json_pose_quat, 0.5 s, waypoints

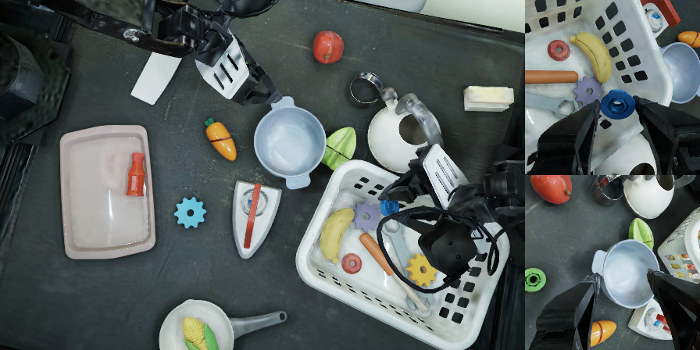R -59 -27 136, -9 69 -72, 67 58 47, 47. L 71 189 127, 18 -57 -80, -56 -73 39, 33. Camera 171 14 753, -16 -3 -99, -23 97 1
{"right": {"position": [-0.059, -0.027, 0.136], "rotation": [0.172, -0.318, -0.871, -0.333], "gripper": 0.047}, "left": {"position": [0.071, 0.189, 0.127], "rotation": [0.263, 0.914, -0.255, 0.174], "gripper": 0.033}}

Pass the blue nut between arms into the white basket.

{"right": {"position": [-0.094, -0.054, 0.089], "rotation": [0.101, -0.377, -0.908, -0.151]}, "left": {"position": [0.080, 0.207, 0.087], "rotation": [0.122, 0.975, -0.169, 0.079], "gripper": 0.030}}
